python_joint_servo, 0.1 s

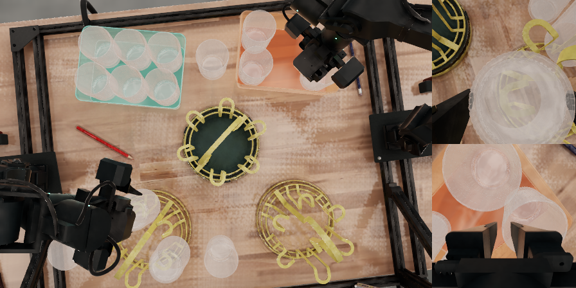R joints -44 97 66 -59 -1 -81, 206 -252 88, 0 0 -100, -81 -59 0, 17. L joints -8 68 60 -52 5 4, -88 181 200, -20 -46 -87, -93 35 3, 70. Camera 0 9 799, 4 -1 -100, -11 -99 1
right.servo_j([-0.774, 1.685, 1.156, -1.037, -0.015, -1.416])
right.gripper.move(0.017)
left.servo_j([-0.141, 1.178, 1.042, -0.900, 0.087, 0.077])
left.gripper.move(0.070)

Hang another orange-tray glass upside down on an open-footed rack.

right.servo_j([-0.776, 1.685, 1.148, -1.029, -0.015, -1.418])
right.gripper.move(0.000)
left.servo_j([-0.144, 1.174, 0.995, -0.852, 0.082, 0.077])
left.gripper.move(0.057)
